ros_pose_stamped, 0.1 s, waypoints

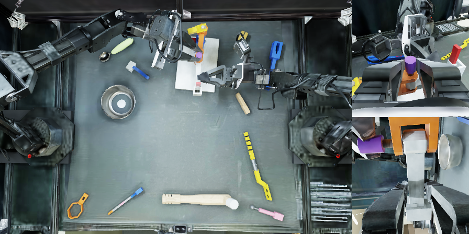R 171 -62 164, 5 100 -2, 0 -2 -100, 18. L 222 -50 210, -32 -91 -27, -94 35 -5, 15. Camera 1 -7 855, 8 2 -100, 0 -100 -2
right_pose: {position: {x: 0.1707, y: -0.0625, z: 0.1639}, orientation: {x: -0.714, y: 0.017, z: -0.021, w: 0.700}}
right_gripper: {position: 0.0177}
left_pose: {position: {x: 0.2221, y: -0.0497, z: 0.2104}, orientation: {x: 0.443, y: -0.662, z: 0.361, w: 0.485}}
left_gripper: {position: 0.0147}

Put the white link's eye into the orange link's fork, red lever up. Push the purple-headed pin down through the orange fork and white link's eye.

right_pose: {position: {x: 0.1707, y: -0.0624, z: 0.1644}, orientation: {x: -0.715, y: 0.012, z: -0.025, w: 0.699}}
right_gripper: {position: 0.0322}
left_pose: {position: {x: 0.2222, y: -0.0501, z: 0.2032}, orientation: {x: 0.444, y: -0.668, z: 0.356, w: 0.479}}
left_gripper: {position: 0.0000}
